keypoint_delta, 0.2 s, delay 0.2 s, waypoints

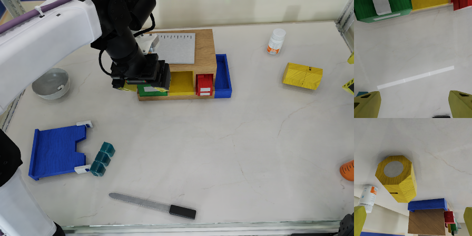R 427 499 446, -46 84 28, -44 5 -90, 92. L -89 445 374, 19 97 13, 97 -16 -18, 64. Camera 619, -4 84 54, 100 5 0

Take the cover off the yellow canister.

R503519563488512483508500465 L500500501505500498496501501
